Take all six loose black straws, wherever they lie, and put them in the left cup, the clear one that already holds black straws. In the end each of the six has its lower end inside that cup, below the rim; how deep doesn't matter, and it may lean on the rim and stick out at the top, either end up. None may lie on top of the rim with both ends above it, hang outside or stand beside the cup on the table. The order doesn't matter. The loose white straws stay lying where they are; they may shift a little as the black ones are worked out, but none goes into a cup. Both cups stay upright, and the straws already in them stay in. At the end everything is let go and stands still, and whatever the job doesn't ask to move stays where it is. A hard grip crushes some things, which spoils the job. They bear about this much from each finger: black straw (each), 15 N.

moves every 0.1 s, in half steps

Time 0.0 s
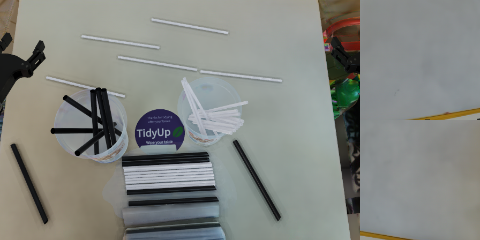C573 R585660342473527592596501528064e585650219 L425659340525526593597499474065e431651220

R478474484487498495466
R457448468475498487466
R453436463473494477477
R453438459471494479494e554456560
R448438458473494479500
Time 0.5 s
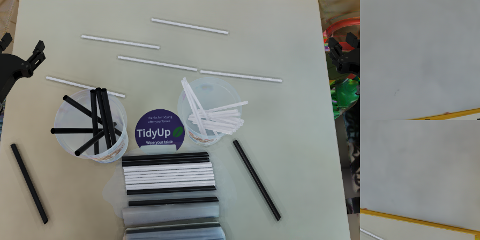C573 R573648333474551582595500530031e594643229 L425659340525526593597499474065e431651220

R445442454473492479500
R452452455476492483500
R456456456481492486500
R459466460481494488500
R460470457483494487500
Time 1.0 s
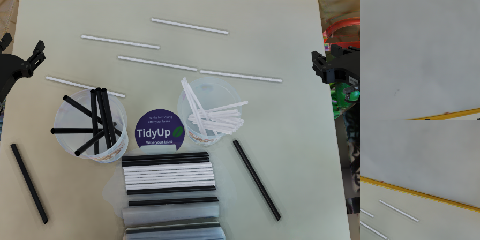C573 R562638322477569569594497534031e599628248 L425659340525526593597499474065e431651220

R459472451483494489500
R458474447481494490500e500420551
R473484469490496492500e517438523
R483484467490496492500
R473486448484496493500
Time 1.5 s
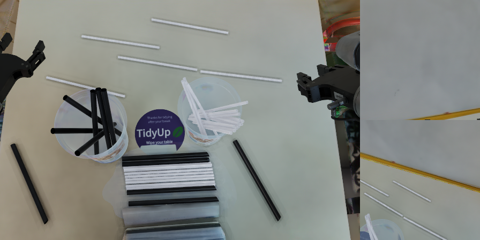C573 R552634309481581556593496537031e597610260 L425659340525526593597499474065e431651220

R463482442482492492500
R476490462488494492500e501444516
R478486464490496492500
R473484448484496493500
R465482440482492492500e481426516
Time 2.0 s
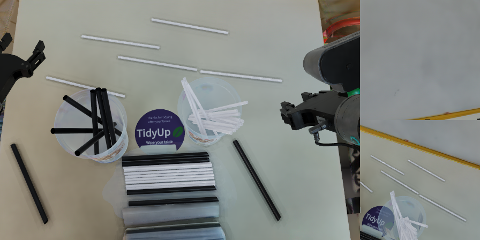C573 R544631295484589542591497542031e592596266 L425659340525526593597499474065e431651220

R480486463489496494500e497442505
R478480466489496494500
R473478450484496493500
R466474446484492493500e473434506
R478482464489494494500e493442495
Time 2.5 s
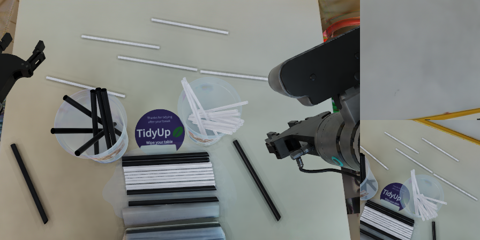C573 R538627284487595530589498546031e587583268 L425659340525526593597499474065e431651220

R474462456482496494500
R464442434474494491500
R471458457485494495500e466444495
R491488488e496474493
hold
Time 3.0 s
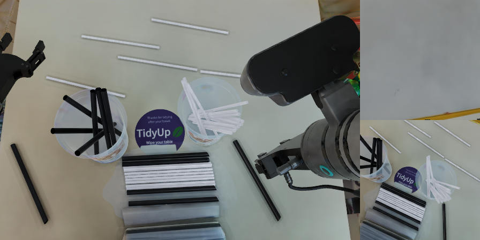C573 R532619275491598517588500548031e580571267 L425659340525526593597499474065e431651220

hold
hold
R509528496498500498500
R517558492495500495500
R523572491492500493500
R513544493e534500489
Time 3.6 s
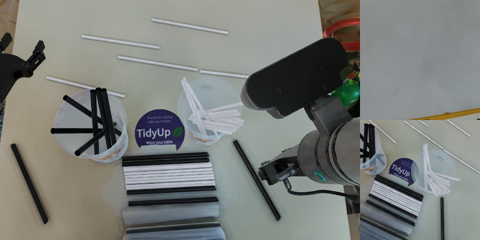C573 R535628274493599514587499549031e583576268 L425659340525526593597499474065e431651220

R513544493495502497500e539490484
R520554496497504496500
R525568491495502495500
R513544493
R512544491495500497500e519506492
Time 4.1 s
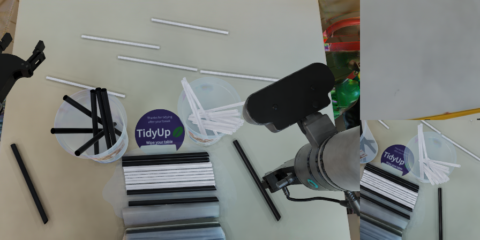C573 R539640272497599511588498548031e590579266 L425659340525526593597499474065e431651220

R516560488495500497500e523512491
R522566489495502495500
R513542493
R510542490495502497500
R518558486495502497500
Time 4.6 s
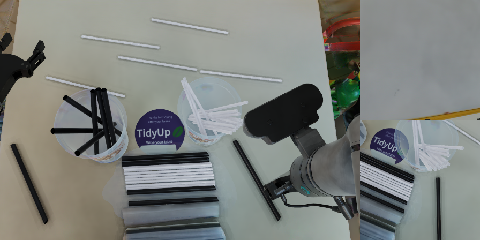C573 R544655270501600506588496547031e594585265 L425659340525526593597499474065e431651220

R521570481493500495500
R512544487
R510542488496500499500
R516558487495500497500
R518568480493502495500
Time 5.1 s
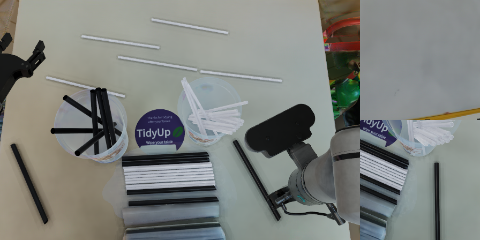C573 R548668267504600502588495546031e596593264 L425659340525526593597499474065e431651220

R514564481493502495500
R513556483493500495500
R510546488495500497500
R508536490495500497500
R503520493
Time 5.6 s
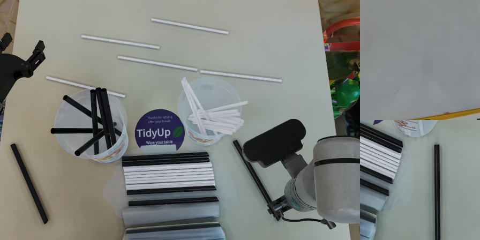C573 R552681263508600497588494546031e597602263 L425659340525526593597499474065e431651220

R501516496
R503520495498502498500
R503520493
R501516496
R503516495498500498500
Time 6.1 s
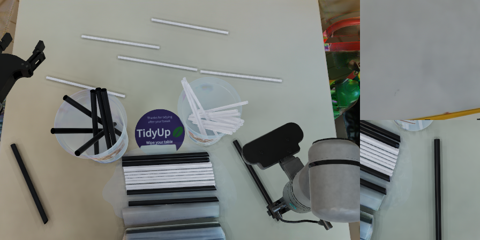C573 R553685262509599496589494546031e597604262 L425659340525526593597499474065e431651220

R503516495
R501514496498500498500
R501512496
R499506496
R498504498
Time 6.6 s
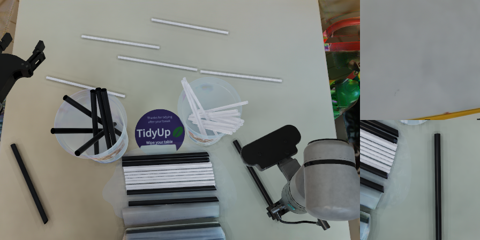C573 R553688262511599495589493546031e597606262 L425659340525526593597499474065e431651220

hold
hold
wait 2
R496522503509500506500
R495542507521498512500
R497550505525498513500
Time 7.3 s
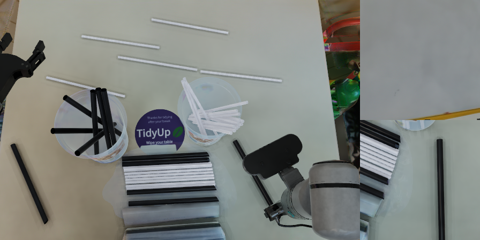C573 R552694263505600505589493546031e600610258 L425659340525526593597499474065e431651220

R495548507525500513500
R493548504525498513500
R494542501523498514500
R496528499514500509500
R498522500505500503500
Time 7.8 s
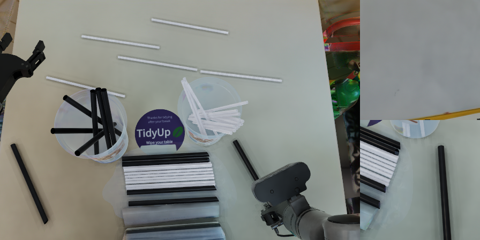C573 R552704264496597523589493545031e607619247 L425659340525526593597499474065e431651220

R496522501
R498520500e501518485
R500516498e501516485
R500514498
R500514500
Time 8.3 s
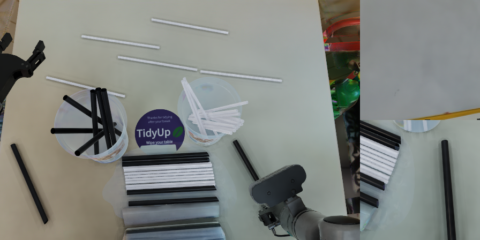C573 R552708264496597523589493546031e607622244 L425659340525526593597499474065e431651220

R498514500
R498510498
R502510498
R503508495
R503508495
R505504495
R505504495
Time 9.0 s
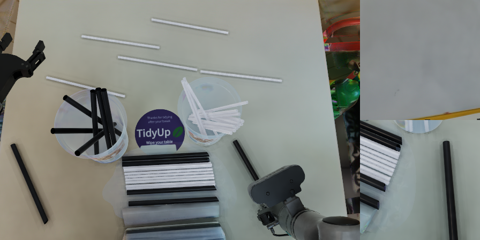C573 R551709264495597524589493546028e607623244 L425659340525526593597499474065e431651220

R505504495
R505504495
R505504495
R505504495
R505504495
R505504495
R505504495
R505504495
R505504495
R505504495
R503496495
R503488495
R502494500500500500495
R501504504502500500495
R502506502500502500494
